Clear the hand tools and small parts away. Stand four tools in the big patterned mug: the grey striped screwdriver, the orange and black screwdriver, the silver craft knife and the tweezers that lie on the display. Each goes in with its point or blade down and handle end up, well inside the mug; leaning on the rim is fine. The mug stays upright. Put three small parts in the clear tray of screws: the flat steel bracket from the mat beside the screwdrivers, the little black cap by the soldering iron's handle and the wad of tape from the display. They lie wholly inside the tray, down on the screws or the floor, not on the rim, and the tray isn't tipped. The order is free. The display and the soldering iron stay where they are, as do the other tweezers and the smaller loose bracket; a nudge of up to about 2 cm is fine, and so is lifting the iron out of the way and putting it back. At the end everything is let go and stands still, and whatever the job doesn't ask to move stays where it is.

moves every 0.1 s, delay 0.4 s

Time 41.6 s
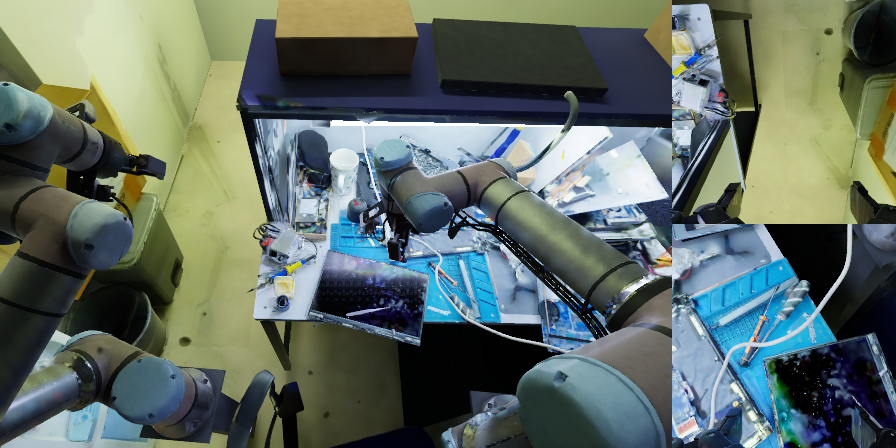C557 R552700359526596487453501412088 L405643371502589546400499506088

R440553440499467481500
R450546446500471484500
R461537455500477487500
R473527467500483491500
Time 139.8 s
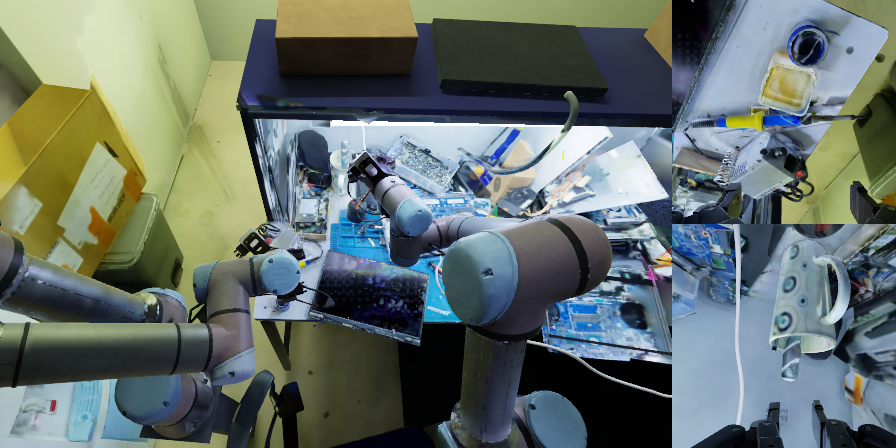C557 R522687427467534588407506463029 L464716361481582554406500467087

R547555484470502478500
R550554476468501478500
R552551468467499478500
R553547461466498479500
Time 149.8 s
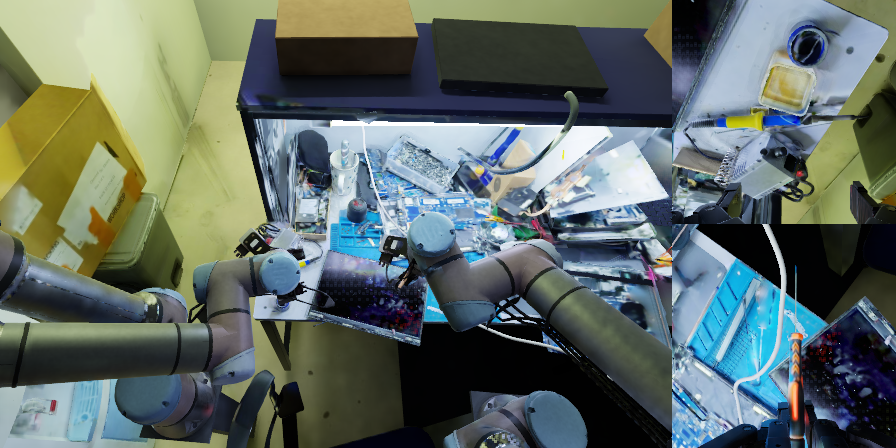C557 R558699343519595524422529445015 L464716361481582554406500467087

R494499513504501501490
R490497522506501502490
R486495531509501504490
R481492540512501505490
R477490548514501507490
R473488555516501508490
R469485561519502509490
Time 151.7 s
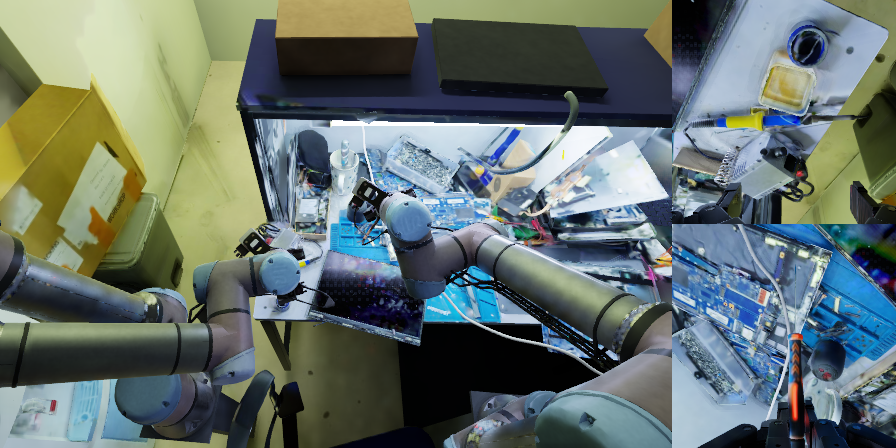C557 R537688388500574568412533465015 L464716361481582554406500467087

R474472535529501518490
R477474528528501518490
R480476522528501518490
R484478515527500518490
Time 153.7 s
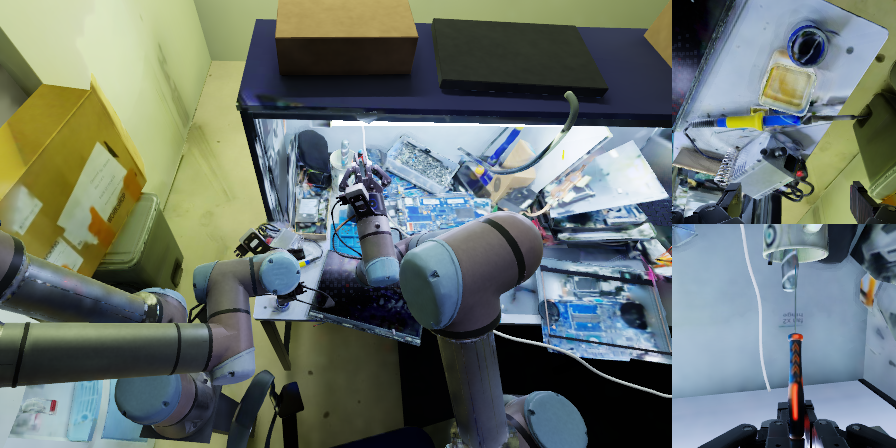C557 R519667409485480597401498484015 L464716361481582554406500467087

hold
R498501506
R497501512
R496502518
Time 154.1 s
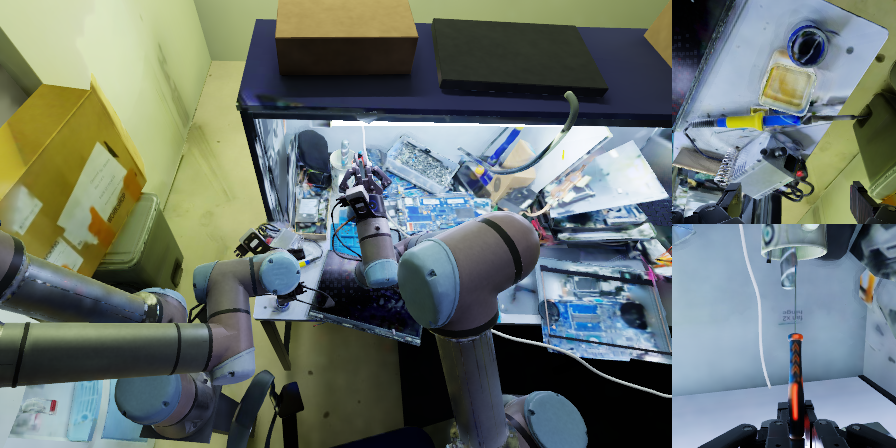C557 R519667409485479597401497484015 L464716361481582554406500467087

R497502520
R497503522499500500490
R497504522498500499490
R497505523
R497505522497500499490
R497507521496500499490
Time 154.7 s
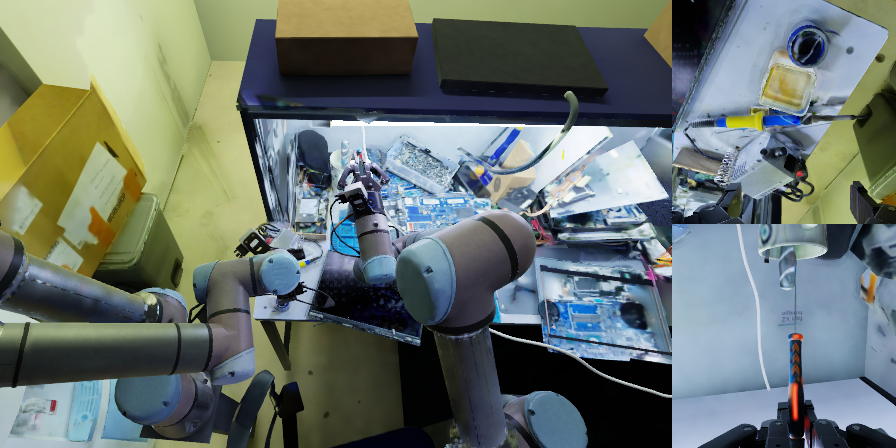C557 R519667412485478597401496484015 L464716361481582554406500467087

R497509521496500499490
R497511521495500499490
R497511519495500499490
R498514518494499499490
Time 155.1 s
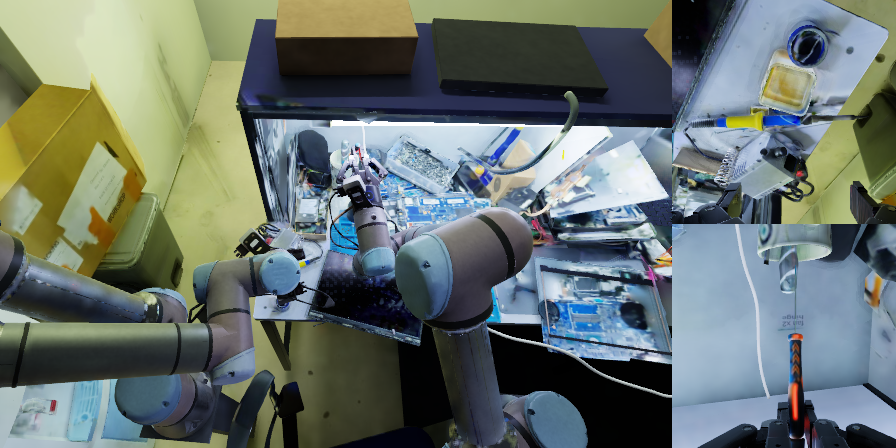C557 R518668417485480597401496484015 L464716361481582554406500467087

R498516517494499499490
R498518516493499499490
R499518514493500499490
R499519513493500498490
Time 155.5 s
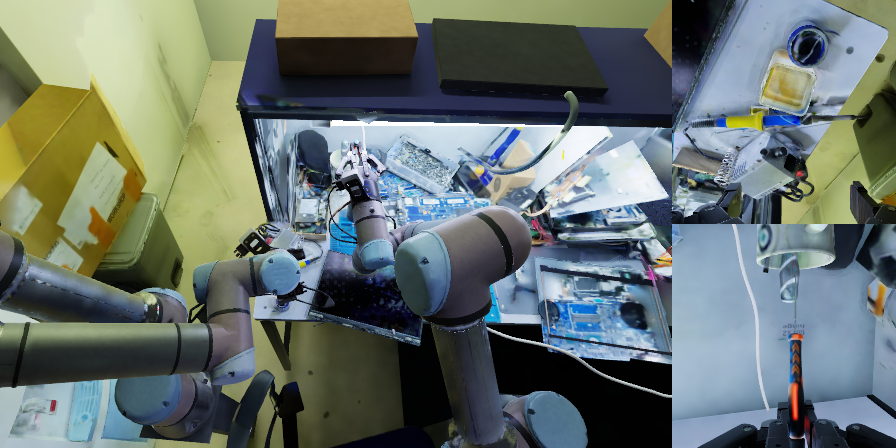C557 R517671422485484598401496484015 L464716361481582554406500467087

R499520512492500498490
R499521512492500498490
R499520511492500498490
R499520511492500498490
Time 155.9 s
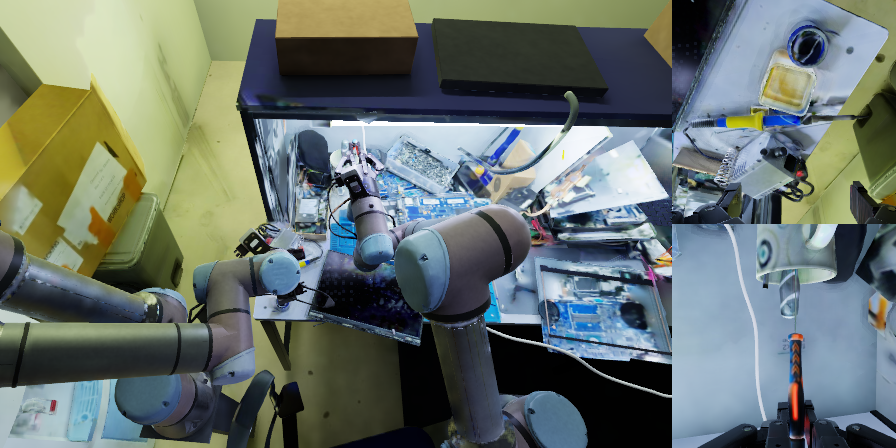C557 R517675426484489598401496484015 L464716361481582554406500467087

R499521511492500499490
R499522512492499499490
R500520511493499499490
R500521511493499499490
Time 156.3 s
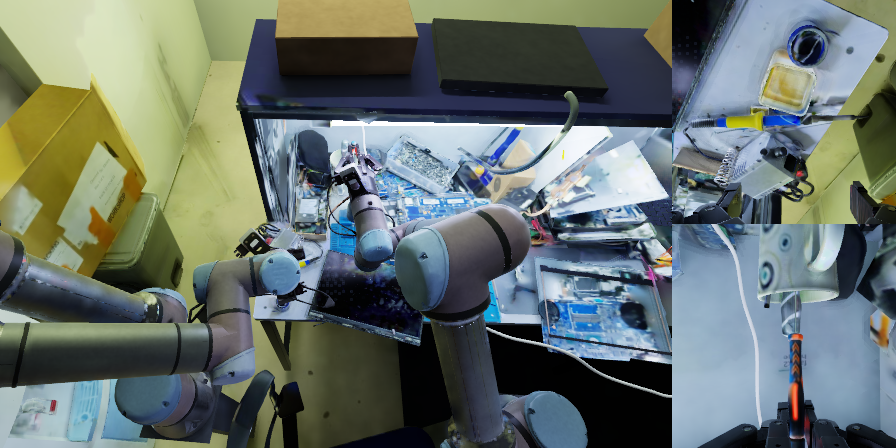C557 R516680428484496599401496484015 L464716361481582554406500467087

R500521511493500498490
R499522511492500498490
R499520510493500498490
R499521510492500498490
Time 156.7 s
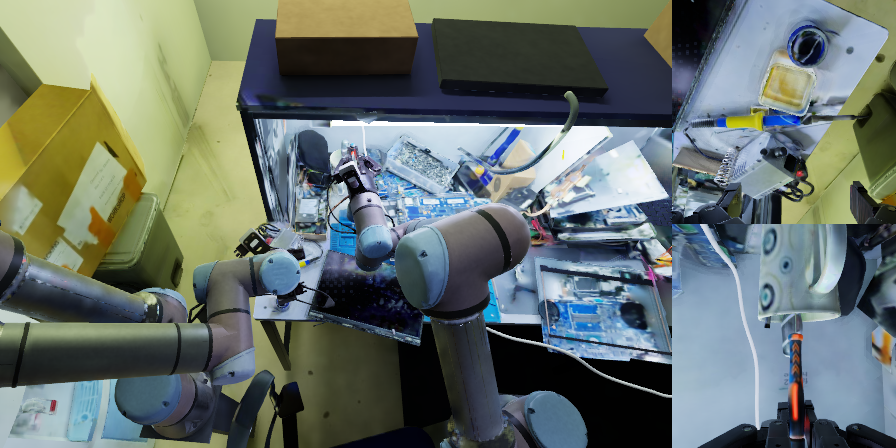C557 R516684431484501599401496484015 L464716361481582554406500467087

R499521511492500499490
R499522511492499499490
R500520511493499499490
R500521510493499499490
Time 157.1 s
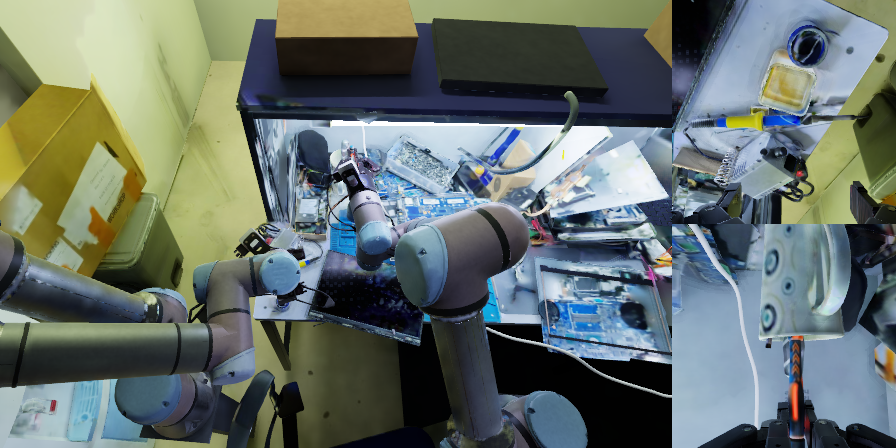C557 R516690433484508598401496484015 L464716361481582554406500467087

R500521510493500498490
R499522511493500498490
R499520510493500498490
R500515508495500499514
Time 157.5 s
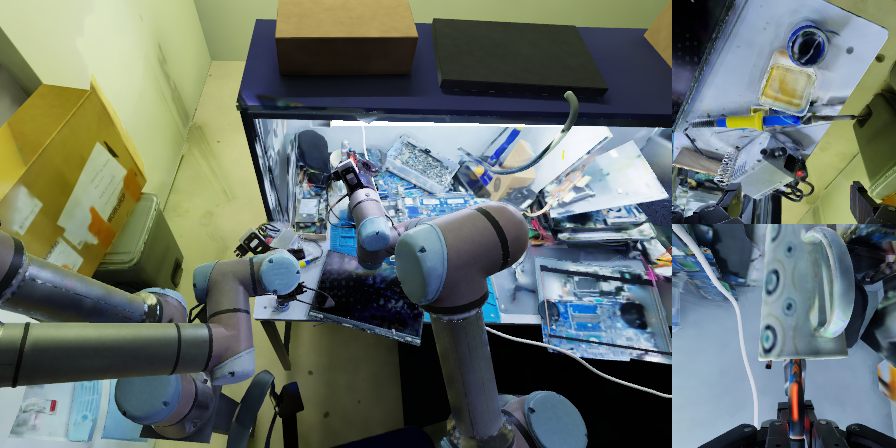C557 R515695436484515598401496484015 L464716361481582554406500467087

R500510505496500499512
R501506503498500500512
R501503502499500500512
R501502501
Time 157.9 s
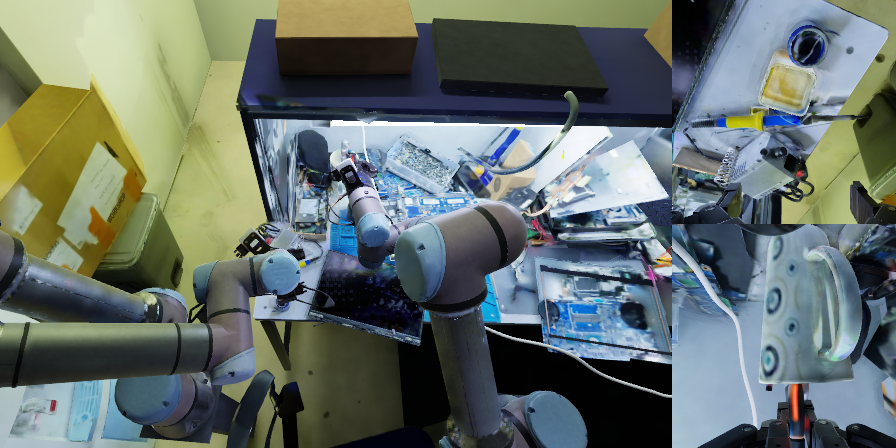C557 R515699438484520597401496484015 L464716361481582554406500467087

hold
hold
hold
hold
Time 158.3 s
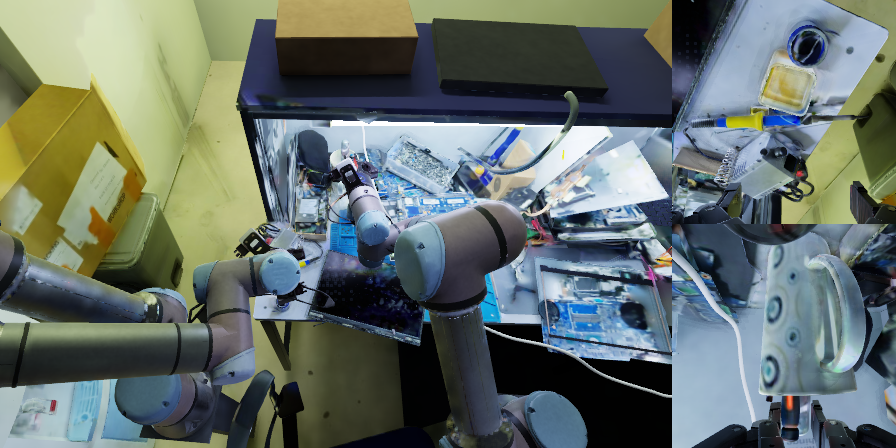C557 R515701439484522596401496484027 L464716361481582554406500467087

hold
hold
hold
R501489491507500501500
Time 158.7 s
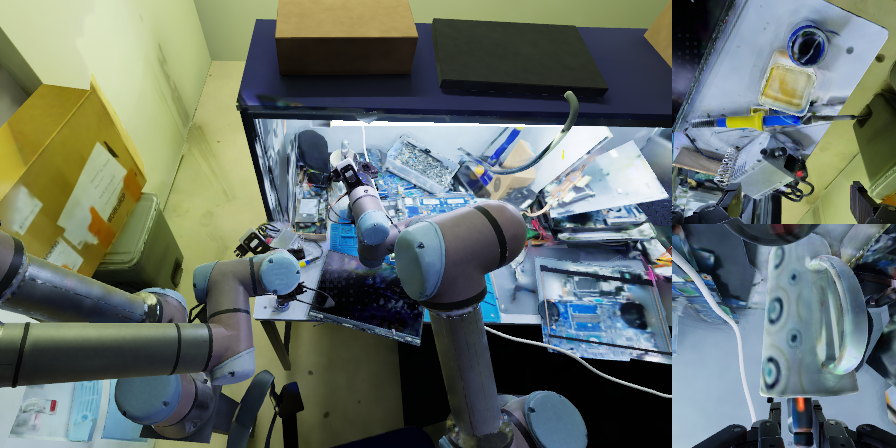C557 R515702439484523596401496484027 L464716361481582554406500467087

R503479483514500502500
R504470474520500503500
R505465468524500504500
R503450463516500498493
R501437461507500491493
R500447469501501491493
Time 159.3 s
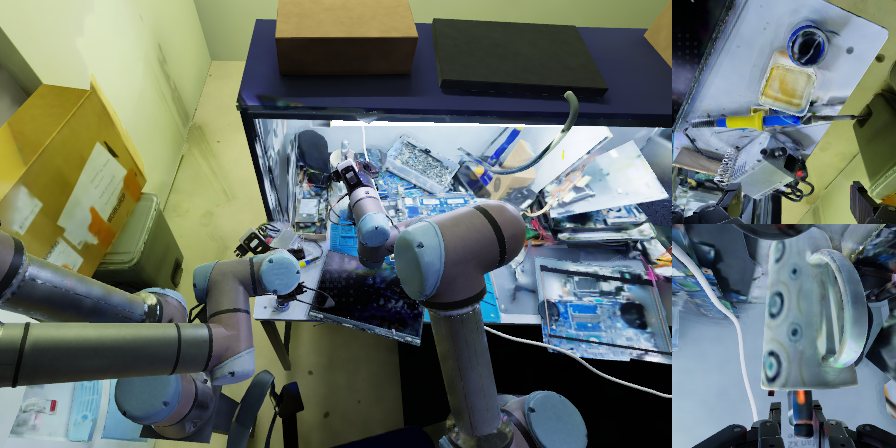C557 R516700438484520597401496484027 L464716361481582554406500467087

R500459478499501492490
R500476486499501495500
R500487492
R500493496
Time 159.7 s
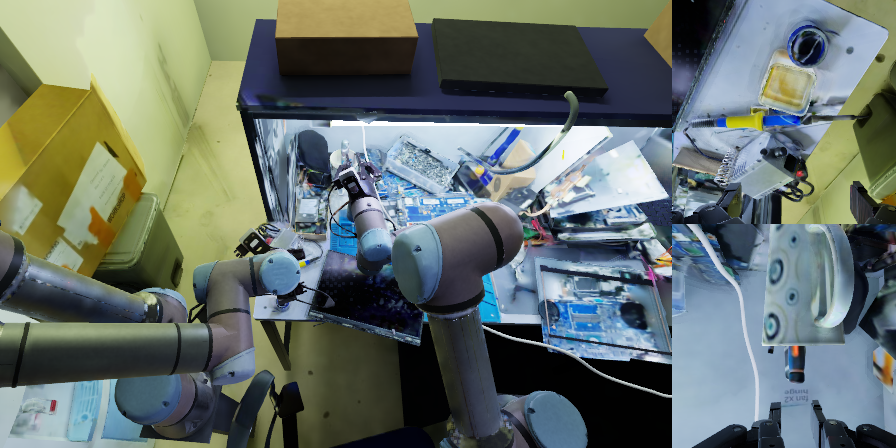C557 R516689430484504599401500484023 L464716361481582554406500467087

R500496497
R500498498
hold
hold
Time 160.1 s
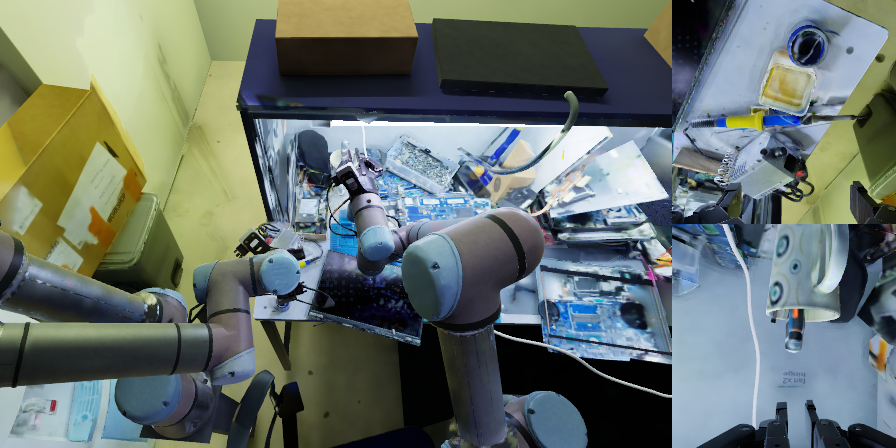C557 R516682426485506599401505484017 L464716361481582554406500467087

hold
hold
hold
R501501501499500499500
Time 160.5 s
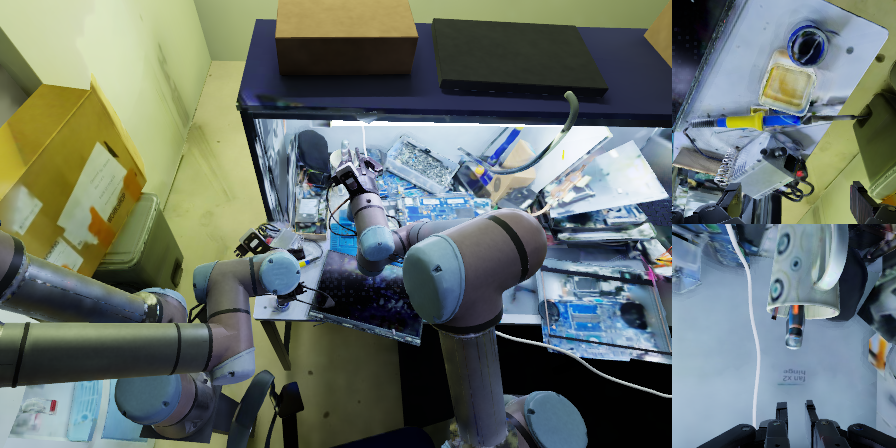C557 R516680425485506599401505485017 L464716361481582554406500467087

R504503502497500497500
R510506503495500493500
R517508504492500488500
R525510504489500483500
R533515502486500478500
R541519498482499474500
R548525493479498471500
R555530486476496468500
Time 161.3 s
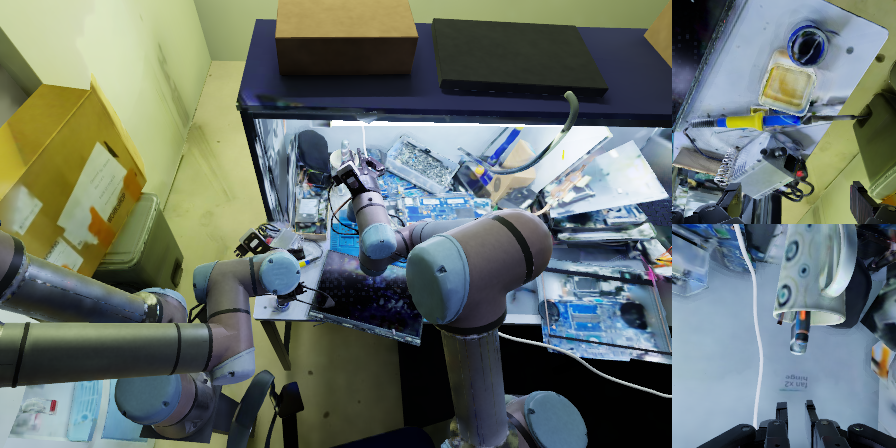C557 R518682426485511598402510484017 L464716361481582554406500467087

R561536477473494467500
R566541466470493466500
R570546454467491467500
R572550441465489468500
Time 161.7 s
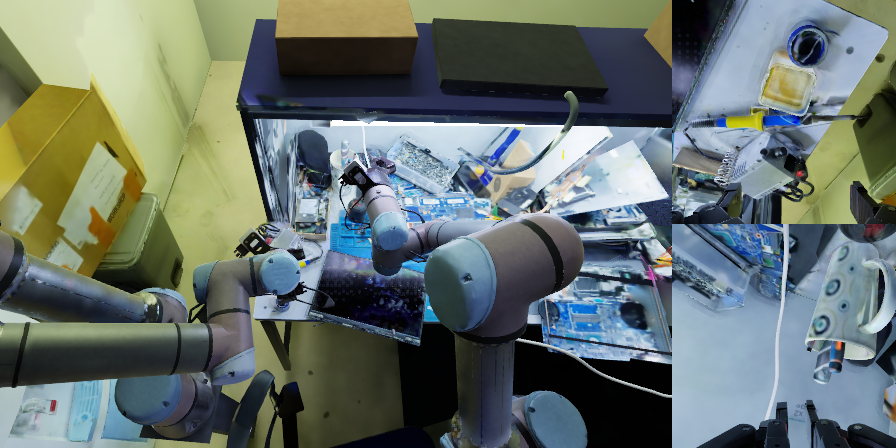C557 R526685426488524596405524482017 L464716361481582554406500467087

R572553429463486470500
R571555417462484472500
R568556406461483476500
R564555396461482479500
